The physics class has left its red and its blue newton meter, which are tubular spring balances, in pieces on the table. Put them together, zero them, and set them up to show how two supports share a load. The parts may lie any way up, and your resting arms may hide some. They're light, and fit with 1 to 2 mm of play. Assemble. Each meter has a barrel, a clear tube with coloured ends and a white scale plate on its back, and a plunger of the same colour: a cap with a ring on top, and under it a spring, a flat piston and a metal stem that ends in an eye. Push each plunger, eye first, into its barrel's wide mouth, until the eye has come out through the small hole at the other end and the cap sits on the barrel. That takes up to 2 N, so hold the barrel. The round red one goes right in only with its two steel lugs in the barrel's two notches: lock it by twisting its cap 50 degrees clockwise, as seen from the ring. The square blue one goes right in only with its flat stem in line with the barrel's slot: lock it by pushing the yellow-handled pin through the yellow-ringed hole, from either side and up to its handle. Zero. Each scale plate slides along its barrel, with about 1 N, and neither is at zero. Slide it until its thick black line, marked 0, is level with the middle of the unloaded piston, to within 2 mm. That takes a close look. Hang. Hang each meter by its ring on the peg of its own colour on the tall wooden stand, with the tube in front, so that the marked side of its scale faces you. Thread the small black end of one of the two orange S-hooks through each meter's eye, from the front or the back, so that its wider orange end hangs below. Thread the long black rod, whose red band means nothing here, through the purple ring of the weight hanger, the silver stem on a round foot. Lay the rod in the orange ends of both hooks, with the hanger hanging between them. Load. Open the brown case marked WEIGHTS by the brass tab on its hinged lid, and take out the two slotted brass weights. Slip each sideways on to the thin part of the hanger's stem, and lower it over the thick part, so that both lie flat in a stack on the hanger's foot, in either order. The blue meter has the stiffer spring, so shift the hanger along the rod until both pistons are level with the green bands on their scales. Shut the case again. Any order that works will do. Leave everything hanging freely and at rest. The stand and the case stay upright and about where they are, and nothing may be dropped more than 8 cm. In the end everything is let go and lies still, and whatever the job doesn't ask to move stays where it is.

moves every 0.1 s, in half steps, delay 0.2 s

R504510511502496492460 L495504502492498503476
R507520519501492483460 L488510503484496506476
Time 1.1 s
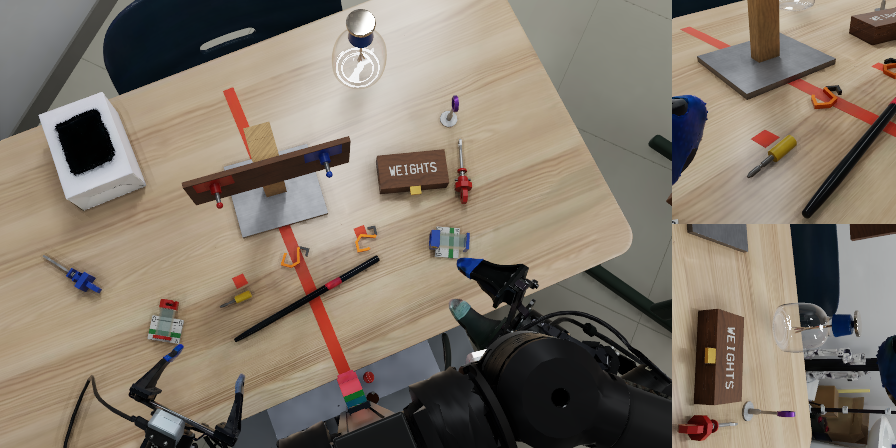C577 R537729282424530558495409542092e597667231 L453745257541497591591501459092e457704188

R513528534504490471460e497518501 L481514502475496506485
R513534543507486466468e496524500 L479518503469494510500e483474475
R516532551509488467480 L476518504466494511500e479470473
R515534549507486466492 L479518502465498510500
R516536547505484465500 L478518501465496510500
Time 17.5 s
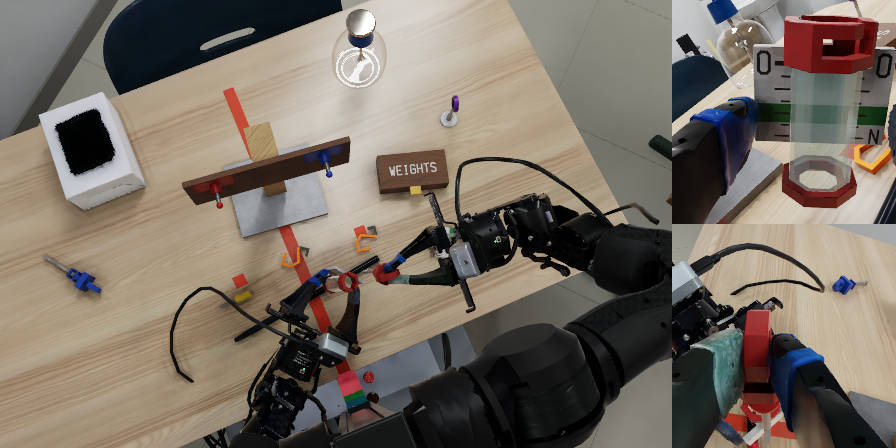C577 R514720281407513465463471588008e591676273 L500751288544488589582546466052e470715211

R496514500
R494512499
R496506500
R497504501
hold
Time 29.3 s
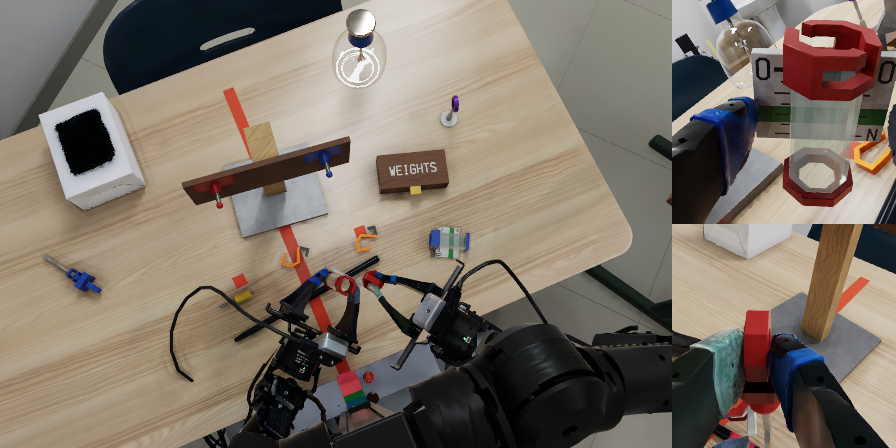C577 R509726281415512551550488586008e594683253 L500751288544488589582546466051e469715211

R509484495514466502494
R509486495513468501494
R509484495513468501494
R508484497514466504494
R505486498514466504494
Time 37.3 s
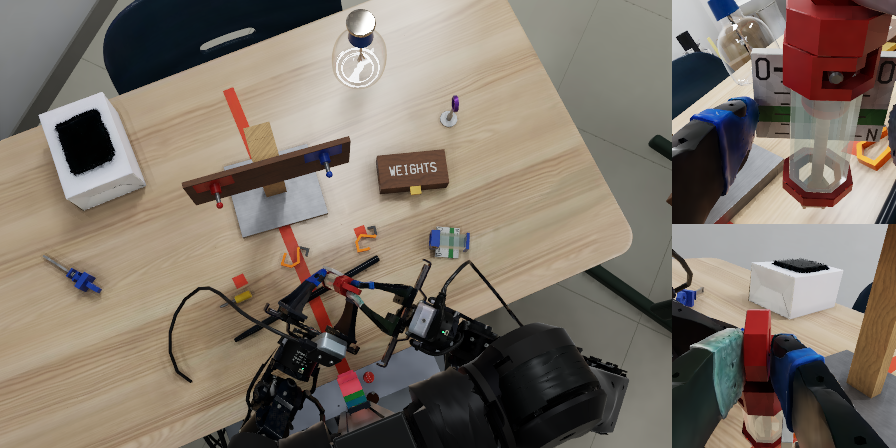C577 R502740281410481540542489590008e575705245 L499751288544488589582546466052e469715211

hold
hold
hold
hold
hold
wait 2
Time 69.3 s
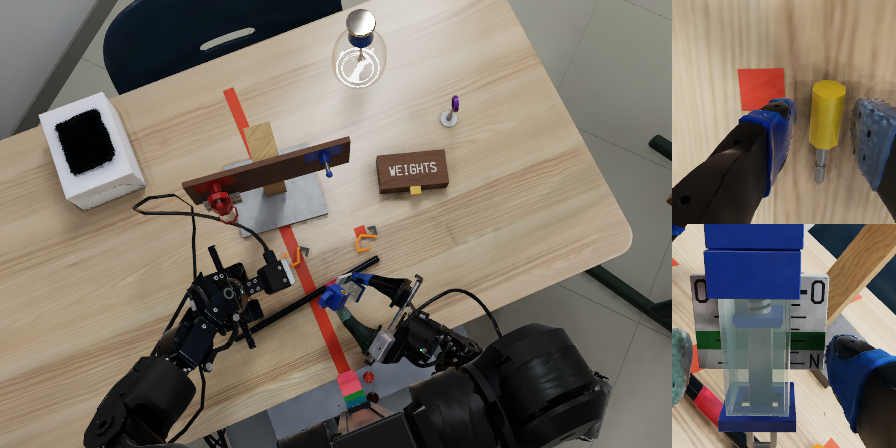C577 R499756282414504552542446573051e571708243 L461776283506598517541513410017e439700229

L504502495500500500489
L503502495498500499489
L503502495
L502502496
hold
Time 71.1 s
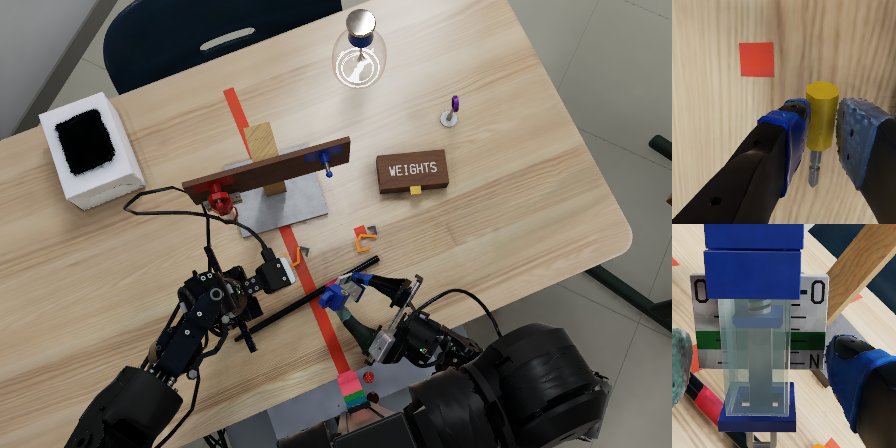C577 R499756282414504552542446573051e571708243 L463761281510598516545509411011e434696226

L515384516510478487490
L537394519512476483490e482470511
L555404523513476482490e488476521
L561430526512478483490
L564452529512480483490
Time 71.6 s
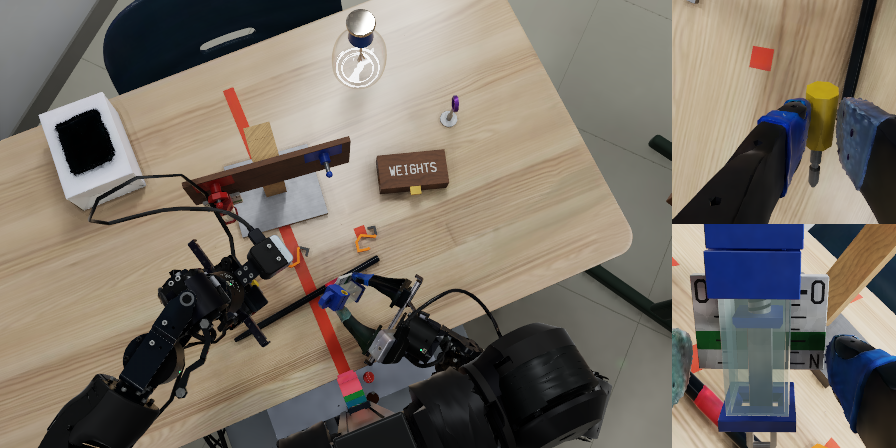C577 R499756282414504552542446573051e571708243 L469736282521595523563505423011e430690224

L561466526509484484490
L564482527508486486490
L568494529508486486490e523512541
L571502528508486486490e525512542
L565510532509488491490
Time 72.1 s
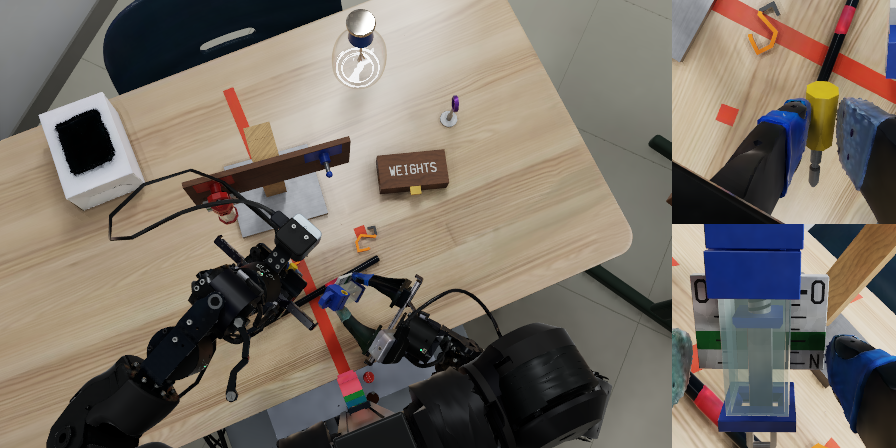C577 R499756282414504552542446573051e571708243 L484728286529590532576499435011e433693231

L563516536509488491490
L564520529505490489490
L554522521504490491490
L543522516505492494490
L533520511504494495490
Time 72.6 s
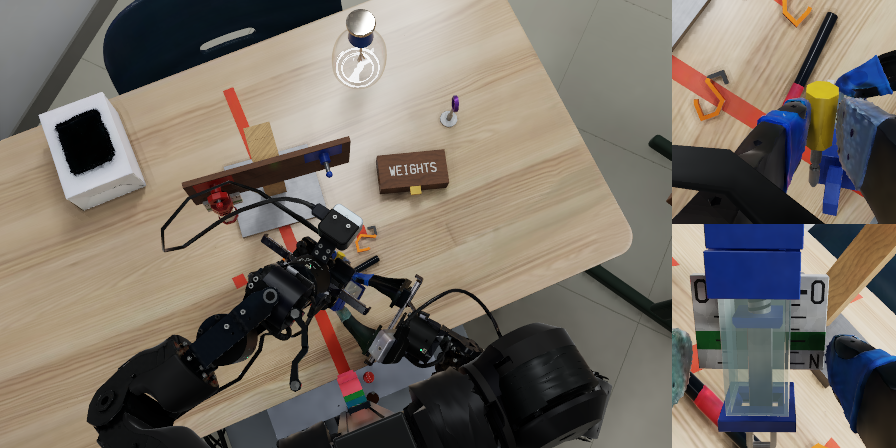C577 R499756282414504552542446573051e571708243 L500733292533586538582493443011e441698237

L524516511503494497490
L516514509503494499490e527524490
L510512507e525524485
L508510502502496496490
L503508503
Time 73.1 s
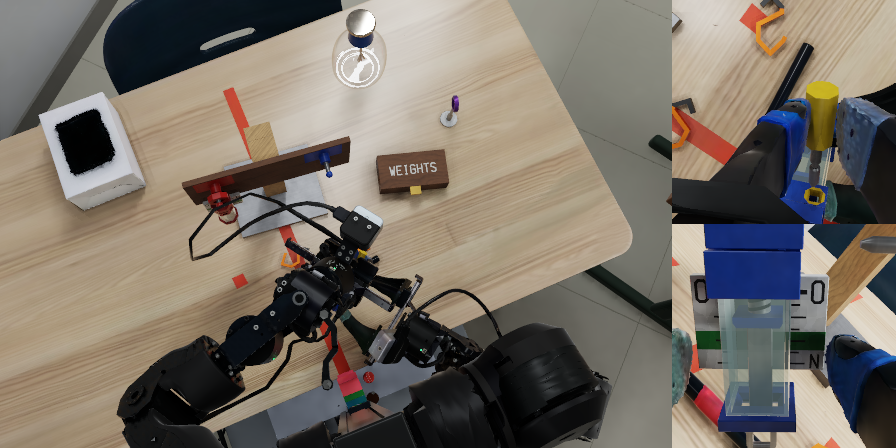C577 R499756282414504552542446573051e571708243 L507738293534585541584491447011e447703237

L494504504
L488504503
L487504499
L488500501e500506485
L491496505e502506490
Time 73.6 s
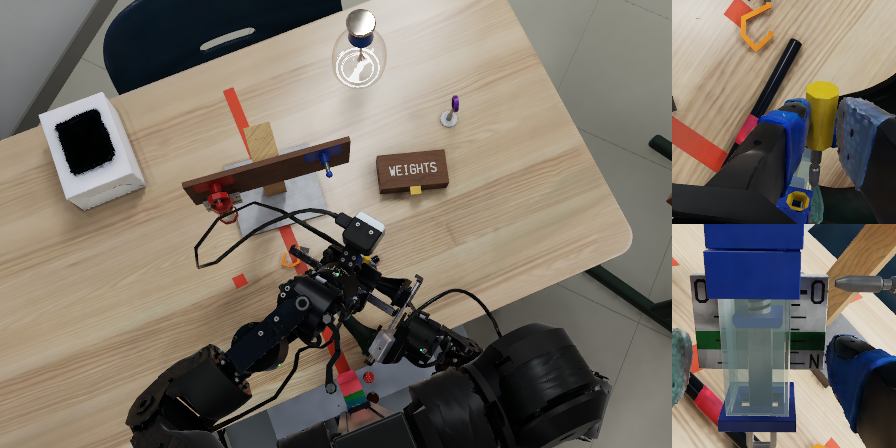C577 R499756282414504552542446573051e571708243 L508741291536584540584489447011e449705235

L494496508
L495494506
L494494508
L493494510
L496496509
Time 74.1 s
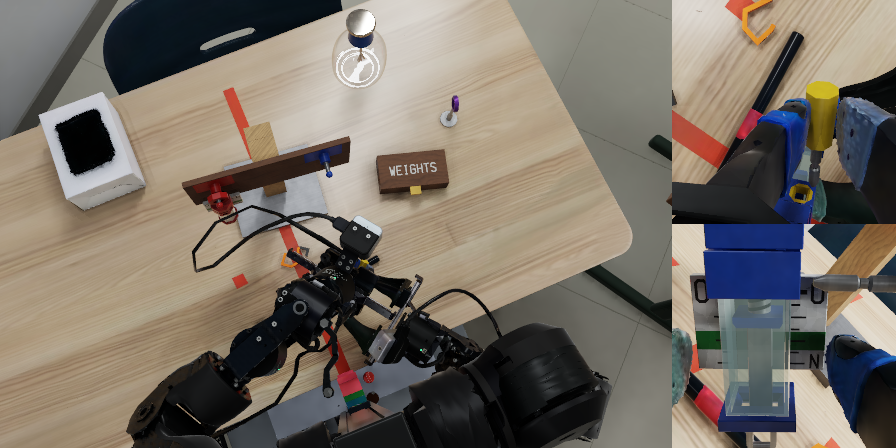C577 R499756282414504552542446573051e571708243 L507741290536584540584490447011e449706233

L497496505
L496498505
hold
hold
hold
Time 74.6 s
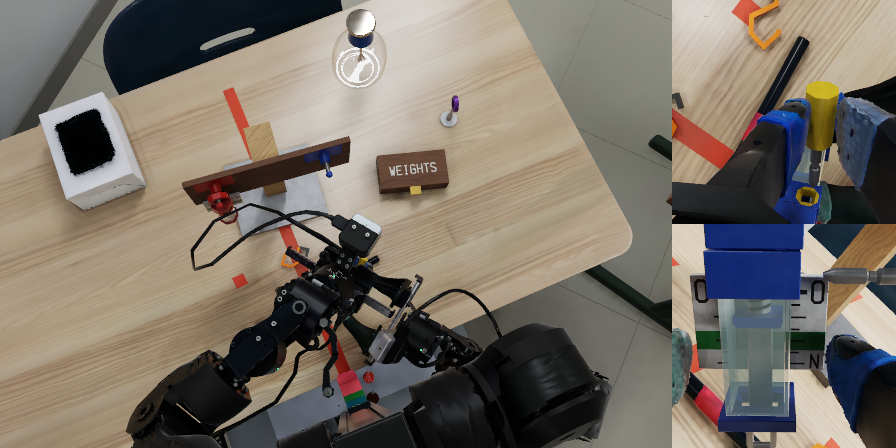C577 R499756282414504552542446573051e571708243 L507741291535584542585491448011e449706233

hold
L499500497
L498502495502502501490
L496502494
L494504493502502501490
L499504493
L501504494
L502502496
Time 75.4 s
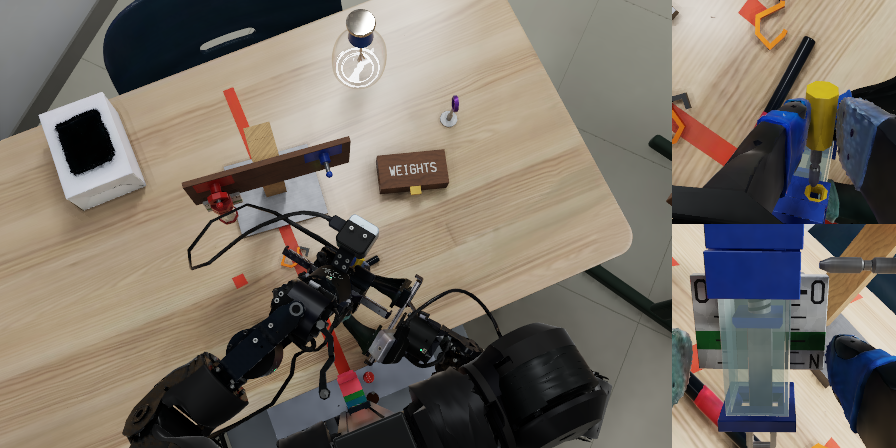C577 R499756282414504552542446573051e571708243 L506740291535584543584492447011e448706232

L502502496
L502502496
L502502496
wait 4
L501502498
L500502496
L499504493
L494506493
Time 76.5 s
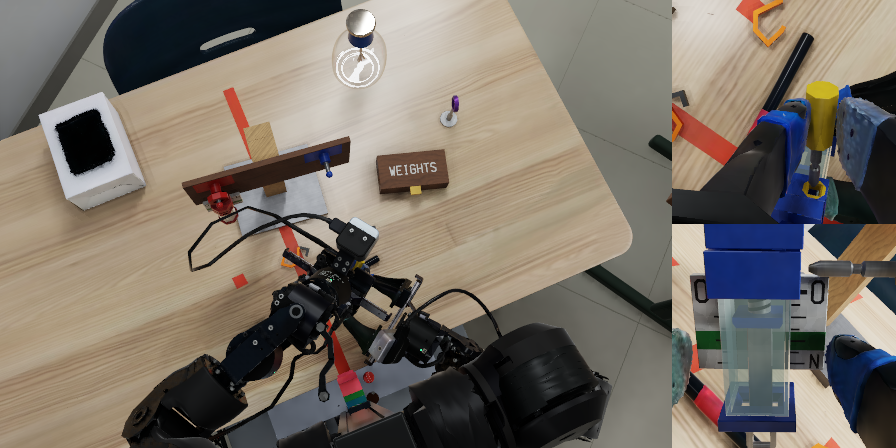C577 R499756282414504552542446573051e571708243 L506741290535584542584492447011e448706231

L493508490
L493508490
L496506494
L499502497e505506489
Le506506492
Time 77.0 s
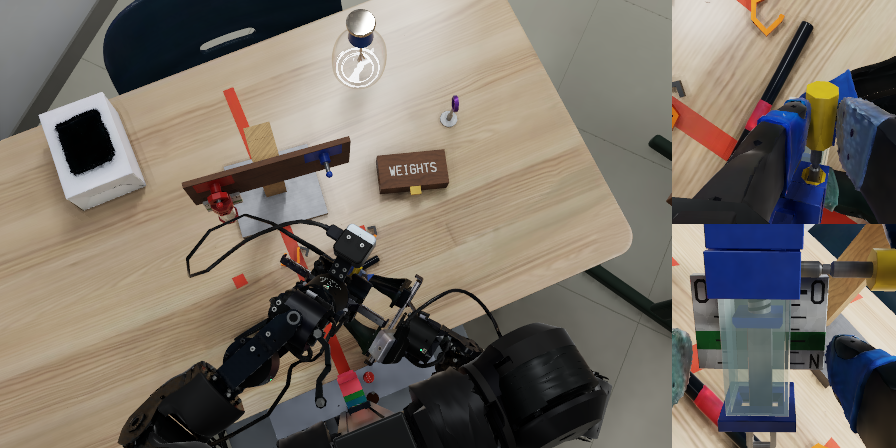C577 R499756282414504552542446573051e571708243 L505742289535584542584492447011e447706230

hold
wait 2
L495504496
L492510488
L493510486
L492510488
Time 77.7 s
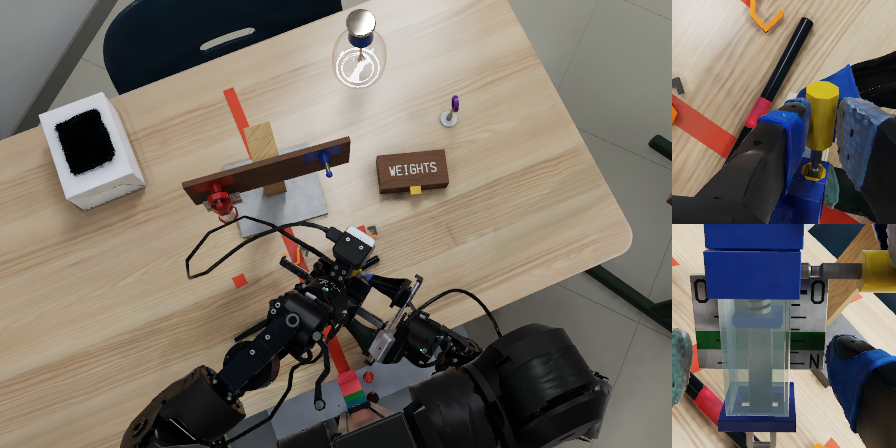C577 R499756282414504552542446573051e571708243 L505743288535583543584492447011e447707228

L493508486
L493510486
L492512483
L492514483500502500490
L492512483
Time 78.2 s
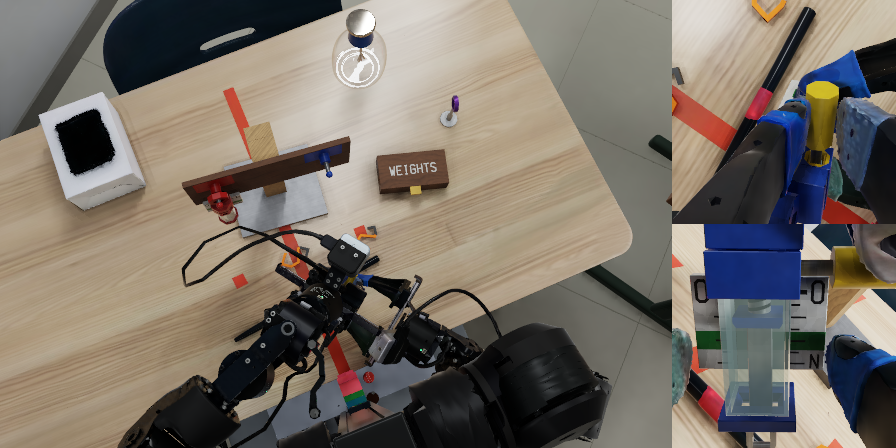C577 R499756281414504551541447574051e571708243 L503744285535583543584492447011e446706225

L494510489
L497506492
L496506494
L496506494
L496506494e506504492
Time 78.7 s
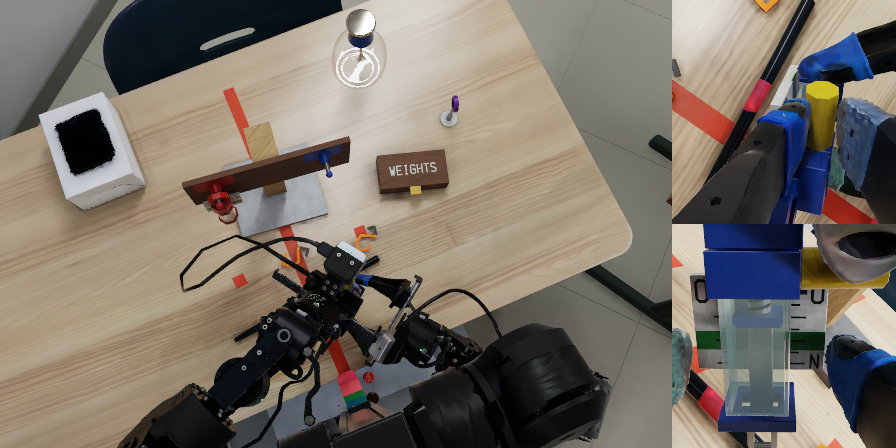C577 R499756281414504551541447574051e571708243 L502745284536582544584492446011e445706223

L496506494e506504492
L496506494
L498504495
L500504496
L499504497
L499504497
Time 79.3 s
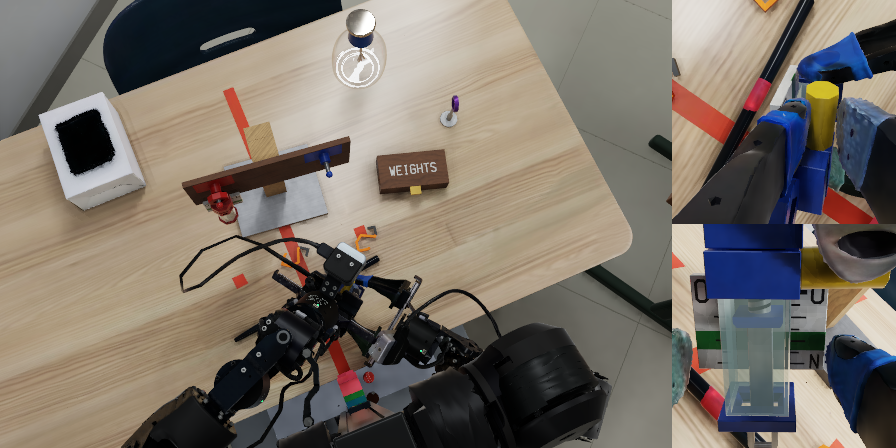C577 R499756281414504551541447574051e571708243 L502745284536582544584492446011e445706222

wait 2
L498502499497500501514
L500502500497500501513
L499500502500500500511
L500498504
L500498504
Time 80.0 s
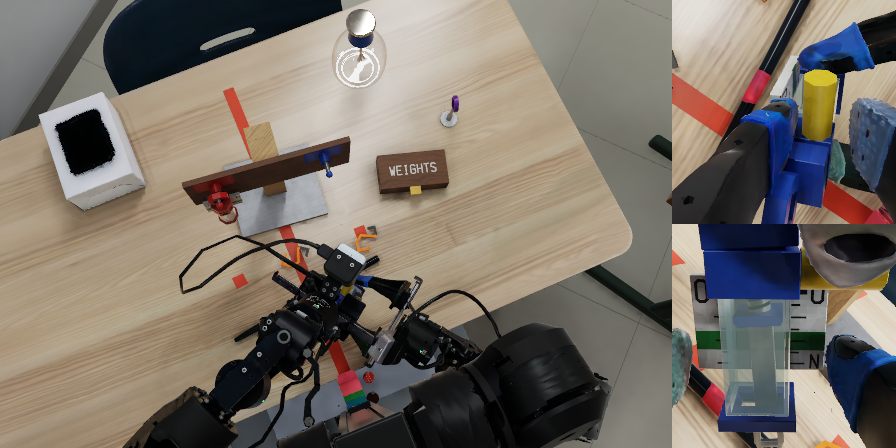C577 R499756281414505552542448574051e571708243 L502746283535583543584492446022e446707222

hold
hold
L497472501
L493446501
L468448492
L445462486505500498500
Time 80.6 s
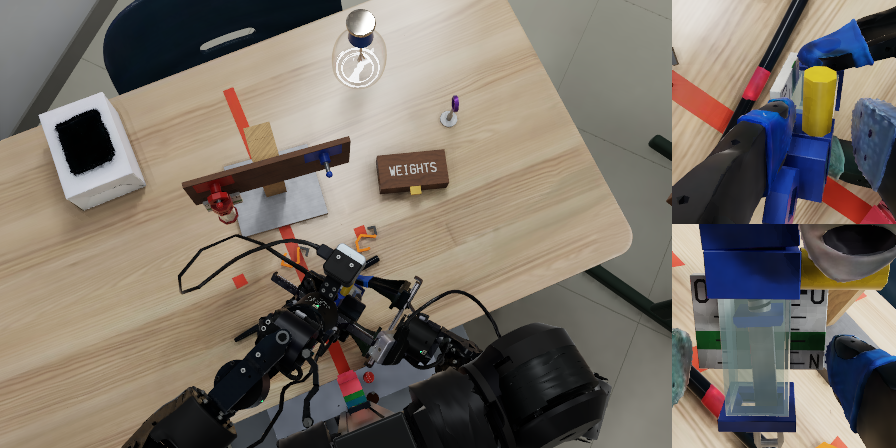C577 R499756281414504551542447574051e571708243 L502744282535584542584492446023e445706221

L444482483
R498494504498504504490e492502483 L444492479
R498486510498508508490e489504480 L441494475
R497482512497512512490 L427498471
R497490503497506507490 L452498480
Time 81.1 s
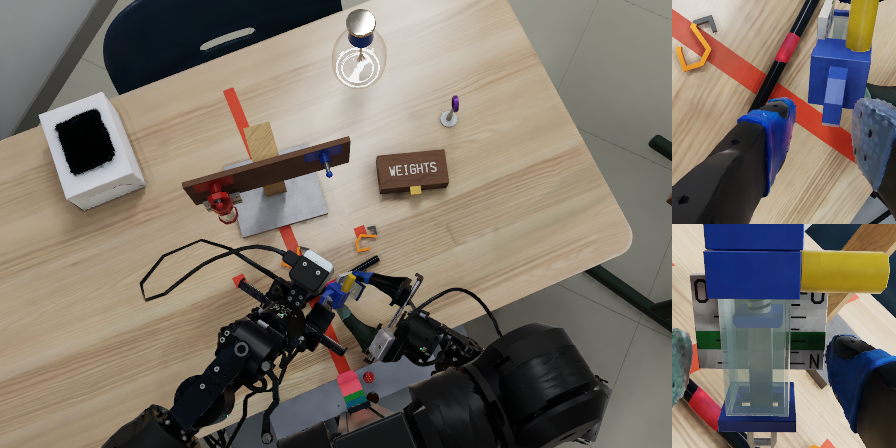C577 R499754284416502554545447572051e570708242 L489738278536583542583491445023e436698214

R497486507495510511490 L453498478
R498478514495514515490 L449494477
R495470520496516518490 L427498473
R498482510497510512490 L450500479
R499482511497512512490e484502477 L448502478
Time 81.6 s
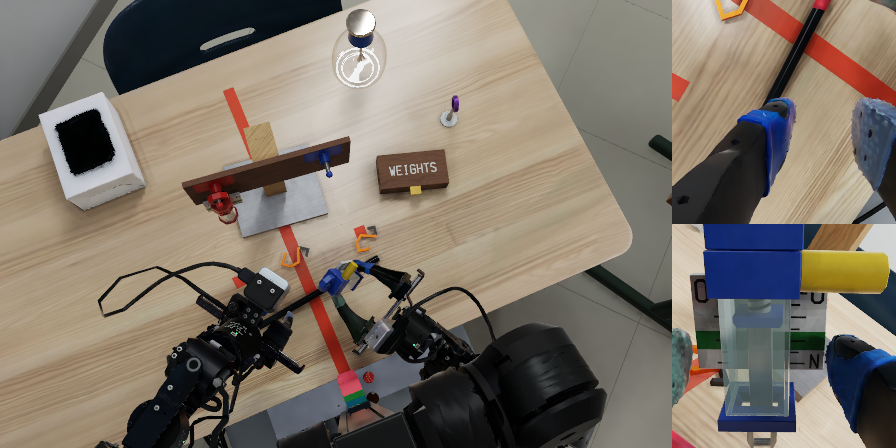C577 R498750287421495562556453568051e568709239 L477738273537582543583491445023e430689205

R499478517495516515490e479504473 L445498477
R496470522495520520490 L423500471
R497482512496510514490 L449500481
R497476516495514515490 L480500491
R497464530494522522490 L504496502
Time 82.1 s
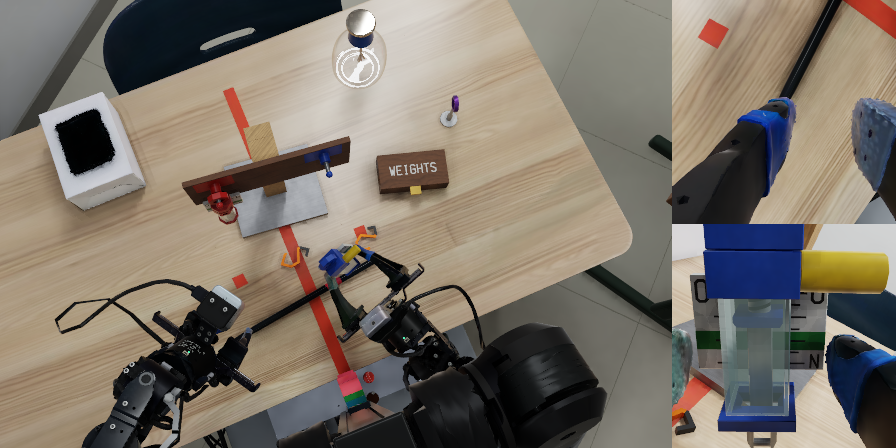C577 R498744293431487571570463561051e563710235 L463738267536583543583492446023e426676198

R494454537494528528490 L505496503
R494454537494528528490 L505496503
R495454540494530528490 L505494503
R493456539495528526490 L505496503
R495470524496516518490 L504498502
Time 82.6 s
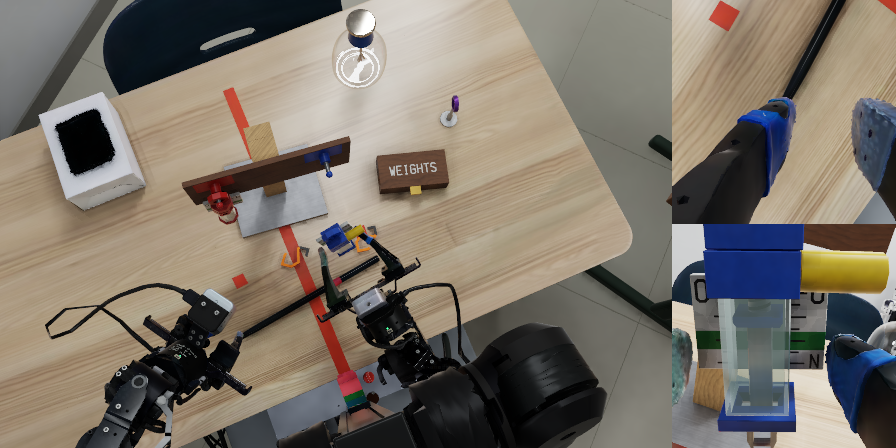C577 R497734300450479584587482547051e558711233 L461738267535583542584492446023e425674197

R495478520498512514490 L504498502
R497480521496514514490
R494480522496514514490
R493488519498506508490
R493498519e497506521
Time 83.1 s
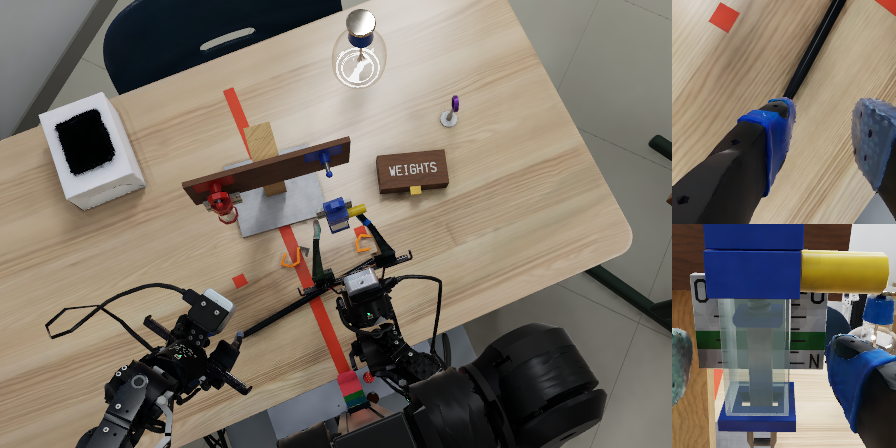C577 R496727307467476591594496533051e551712232 L462738267535583543584492446023e425674197

R494502517499502502490e501506522
R489504510
R487506509
R491504511
R492502507
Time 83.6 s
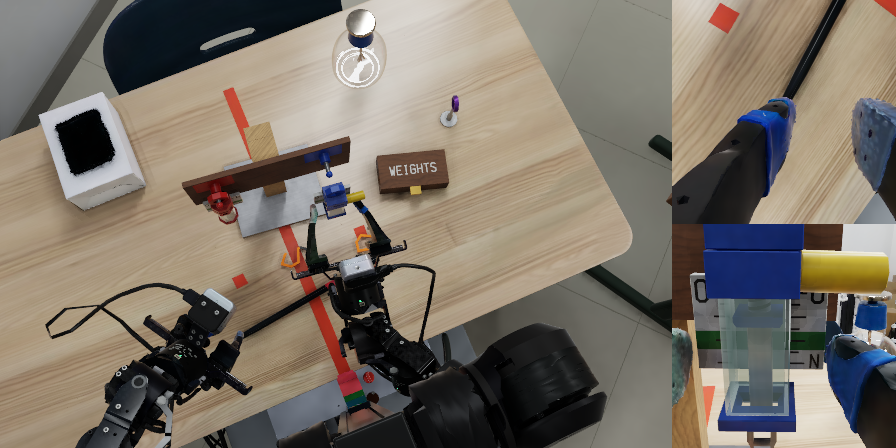C577 R495726312472475593596500529051e548713235 L462738267536583543584492446023e425674197

R495504502
R496504498
R496504498
R496504498
R496504498
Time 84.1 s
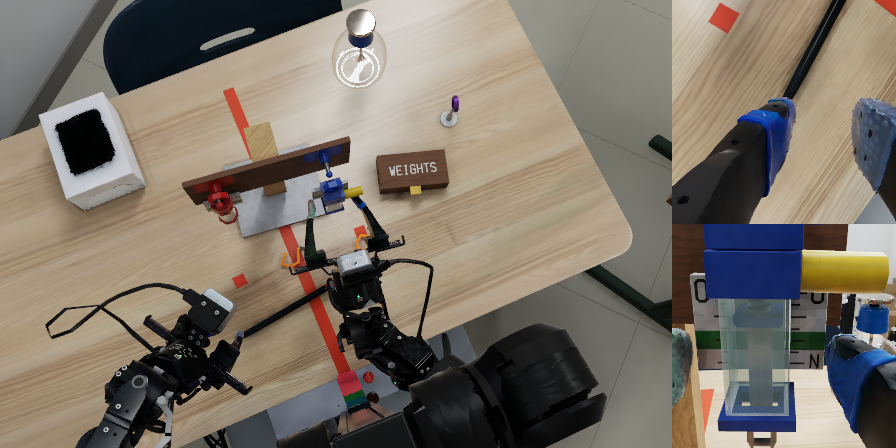C577 R495726313472475593596500529051e548713237 L462738267536583543584492446023e425674197

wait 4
R499502506
R500504513
R501502518
R498502519
R499500522
R499500522
R500502515
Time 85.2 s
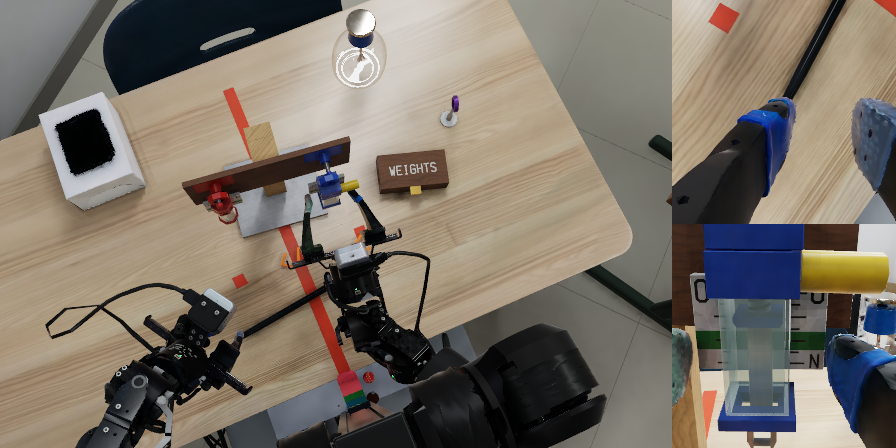C577 R493726316471475592595500530051e547714239 L462738267536583543584492446023e425674197

R499502513e503502517
R500504513e504502520
R497504507
R499508502
R500510500
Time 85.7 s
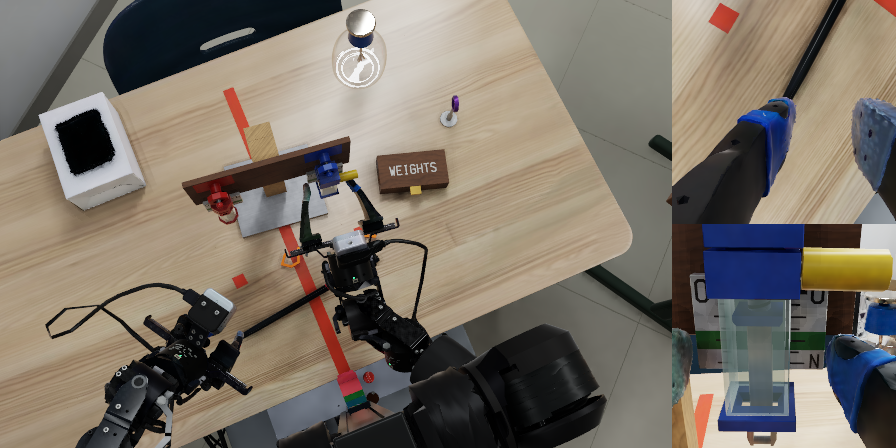C577 R493727320471476593595501530051e546714243 L462738267536583543584492446023e425674197

R500512500
R503512499
R501508498
R501504498
R503504499
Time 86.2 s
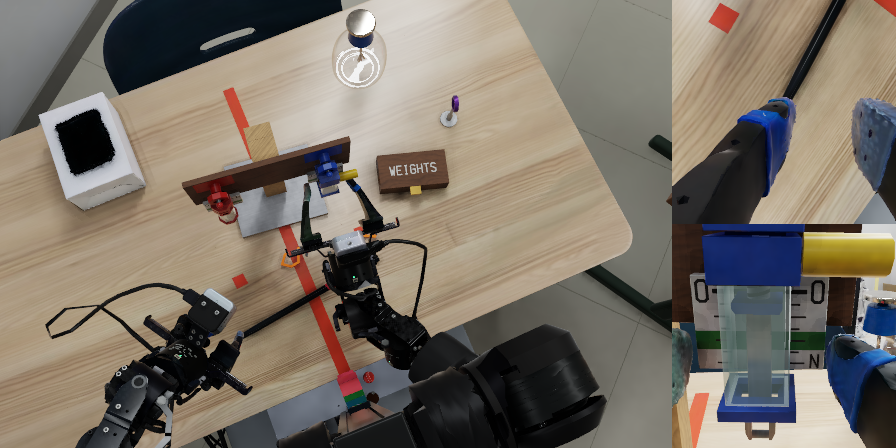C577 R493729320471474592596499530051e546714244 L462738267536583543584492446023e425674197

R501504498
R501504498
R503504499
R503504499
hold
hold
hold
hold
hold
R500502500
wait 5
R500500500500500500514
R500500500500500500514
